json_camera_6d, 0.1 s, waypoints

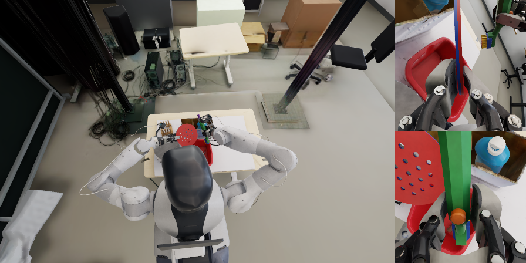R 47 -7 1178, -46 -14 88, 84 -38 38, 28. L -131 38 1194, 90 -20 40, 41 3 -91, 7. Camera 1294, 0 -49 -87
{"right": {"position": [0.047, -0.007, 1.178], "rotation": [-0.283, -0.913, -0.295, 0.841, -0.384, 0.382], "gripper": 0.028}, "left": {"position": [-0.131, 0.038, 1.194], "rotation": [-0.174, -0.978, -0.112, 0.411, 0.032, -0.911], "gripper": 0.007}}

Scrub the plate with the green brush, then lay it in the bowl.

{"right": {"position": [-0.039, -0.045, 1.149], "rotation": [0.059, -0.951, -0.302, 0.896, -0.083, 0.436], "gripper": 0.000}, "left": {"position": [-0.131, 0.039, 1.194], "rotation": [-0.174, -0.978, -0.113, 0.410, 0.032, -0.911], "gripper": 0.000}}
